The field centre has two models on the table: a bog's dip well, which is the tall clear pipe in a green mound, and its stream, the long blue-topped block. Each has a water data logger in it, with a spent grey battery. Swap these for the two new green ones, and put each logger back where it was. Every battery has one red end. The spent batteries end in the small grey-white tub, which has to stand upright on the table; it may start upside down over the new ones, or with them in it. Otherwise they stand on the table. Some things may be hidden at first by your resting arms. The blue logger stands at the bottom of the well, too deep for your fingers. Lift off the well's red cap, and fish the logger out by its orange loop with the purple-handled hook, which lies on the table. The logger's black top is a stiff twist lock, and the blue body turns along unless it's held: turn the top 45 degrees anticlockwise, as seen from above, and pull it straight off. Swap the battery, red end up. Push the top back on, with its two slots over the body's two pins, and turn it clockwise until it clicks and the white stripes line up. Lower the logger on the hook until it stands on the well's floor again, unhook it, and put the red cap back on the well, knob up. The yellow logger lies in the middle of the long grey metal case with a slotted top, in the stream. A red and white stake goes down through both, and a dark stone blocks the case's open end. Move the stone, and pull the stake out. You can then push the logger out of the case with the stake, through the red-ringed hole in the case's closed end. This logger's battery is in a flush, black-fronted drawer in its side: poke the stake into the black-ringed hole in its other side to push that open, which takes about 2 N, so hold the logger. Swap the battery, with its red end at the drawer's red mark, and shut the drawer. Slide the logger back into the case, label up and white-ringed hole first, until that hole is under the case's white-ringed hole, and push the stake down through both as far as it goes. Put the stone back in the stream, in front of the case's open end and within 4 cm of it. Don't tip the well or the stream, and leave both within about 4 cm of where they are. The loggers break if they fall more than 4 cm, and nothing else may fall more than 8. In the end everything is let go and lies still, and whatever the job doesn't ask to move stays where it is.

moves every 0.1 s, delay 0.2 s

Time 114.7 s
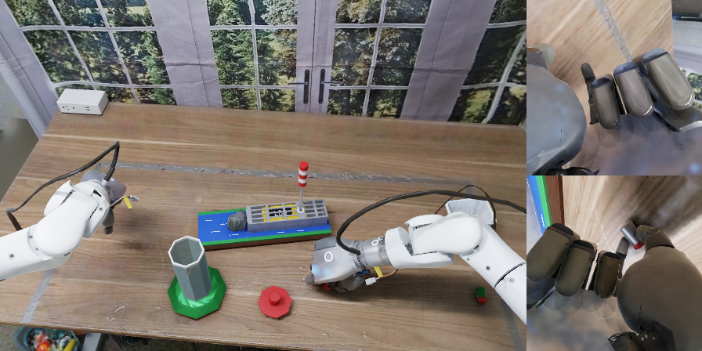C549 R535716354510596524592500461013e602632277 L402699385452587488477501597036e375612287

L457508494499498502500
L467506495
L484504498
L493502499e500504497
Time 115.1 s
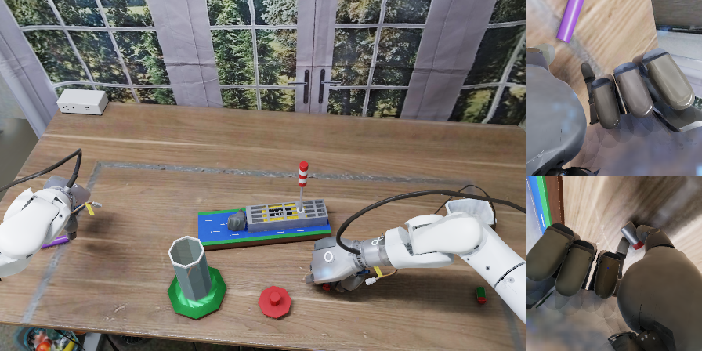C549 R535716354510596524592500461013e602632277 L384703383449585486474500597035e372609281

hold
hold
hold
hold
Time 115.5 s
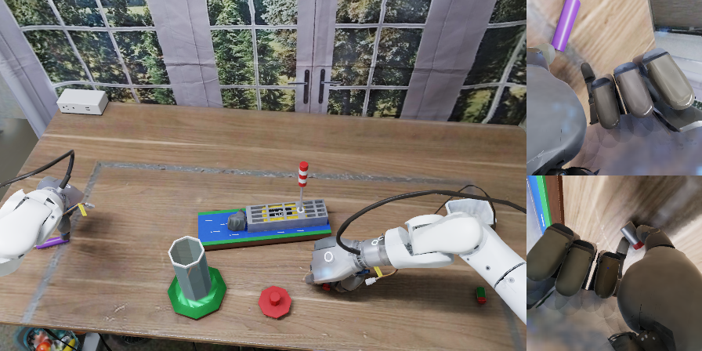C549 R535716354510596524592500461013e602632277 L380703383449585486474500597035e371609280

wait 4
R501487500 L492508498500499501493
R502474501500502500490 L484517496500498501493
R517472511501513501490 L483520494
R531478518502524503490 L486520494
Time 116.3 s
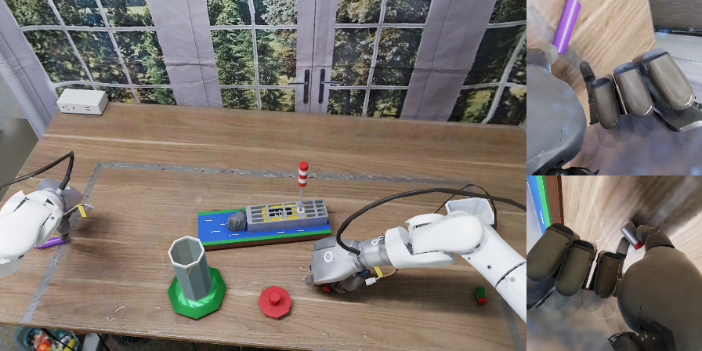C549 R534713353510597523592500460013e603631276 L378705383449585486474500596029e371610280

R543491517500531503490 L489518495
R544497515499532503490 L490518495
R545498515500533503490 L494512496500500500473
R544498515500533504490 L498506498500500500473
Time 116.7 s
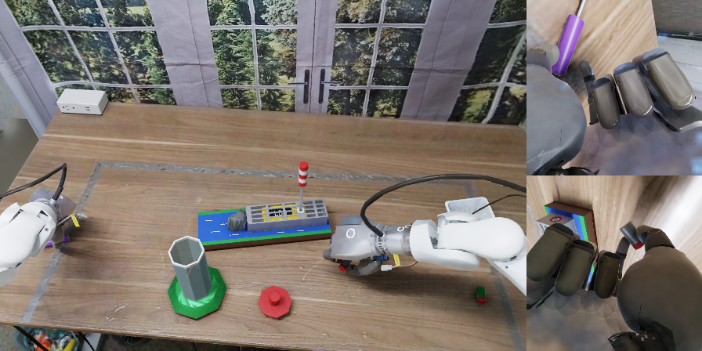C549 R546704360512597521573505432013e610626267 L373712382449585485472500596028e372612279

R543498514499533504490 L500502499500500500491
R542498515499533504490 L500502499500500500491
R542497516500533504490e497514479 L500502499500500500491
R541496516500533504490e493522482 L500502499
